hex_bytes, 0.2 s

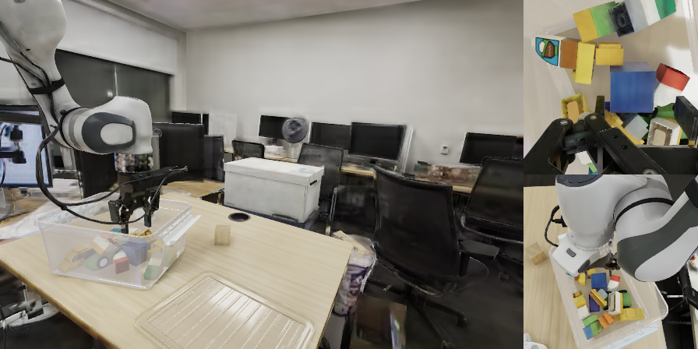R -319 333 637, 0 100 0, -45 0 -89, 65. Camera 433, 2 24 97, 100 -7 0

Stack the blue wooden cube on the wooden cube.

8007FA8168008008003DE
